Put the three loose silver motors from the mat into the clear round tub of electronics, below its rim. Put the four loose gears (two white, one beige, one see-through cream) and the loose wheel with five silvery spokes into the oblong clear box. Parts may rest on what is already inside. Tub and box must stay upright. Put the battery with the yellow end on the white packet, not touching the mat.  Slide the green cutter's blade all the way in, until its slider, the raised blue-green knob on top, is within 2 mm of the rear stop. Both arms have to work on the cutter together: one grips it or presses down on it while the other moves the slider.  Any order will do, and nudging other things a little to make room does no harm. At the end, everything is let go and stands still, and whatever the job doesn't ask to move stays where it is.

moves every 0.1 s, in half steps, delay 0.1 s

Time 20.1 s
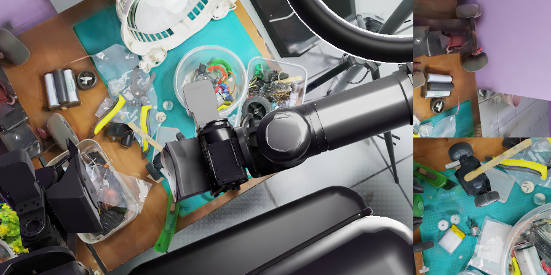C580 R496787288487599498592513537023e585707304 L425768293473559576594499534105e474733176

R513466591505452497490
R515466591507452497490
R514466593507454497490
R514466589505452497490
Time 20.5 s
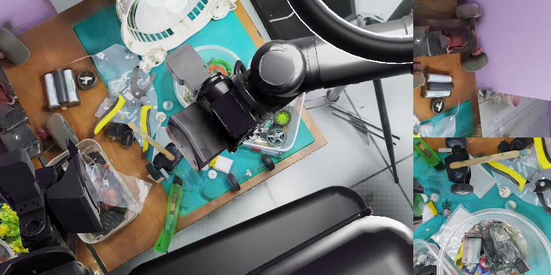C580 R500782301489599495577511563023e583696312 L425768293473559576594499534105e474733176

R513466591507452497490
R511464588507452497490
R511470588507452497490
R511476588506452495490
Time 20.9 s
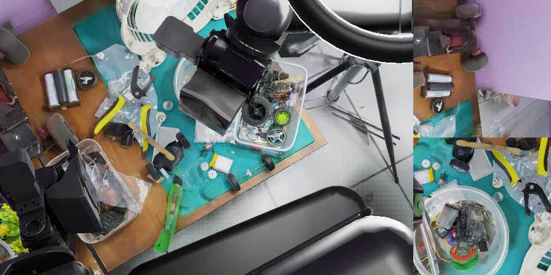C580 R504777316493600494550508586023e576686317 L425768293473559576594499534105e474733176

R505514557505452496490e453484500
R499550530505452496490e454504493
R499570498501468497490
R501570493501482497490
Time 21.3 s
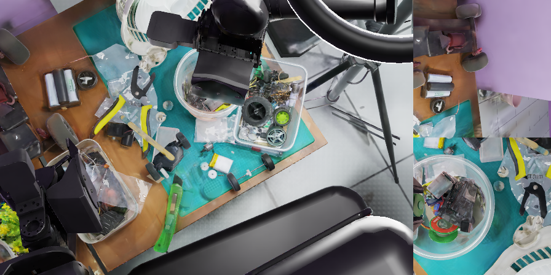C580 R505782326497600495519505598023e568683318 L425768293473559576594499534105e474733176

R503550496501494497490
R501532497
R497514499500498500514
R498504501500498500509
